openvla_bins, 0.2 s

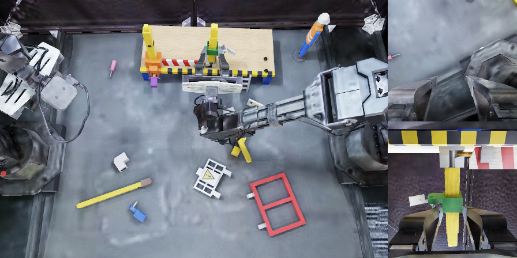R 49 -204 737, 3 -95 30, -100 -3 1, 28. L -319 -68 625, 0 31 95, -46 84 -28, 41. Camera 787, 0 -31 -95

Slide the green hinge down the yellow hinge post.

128 129 130 128 128 128 0 128 128 128 128 128 128 174
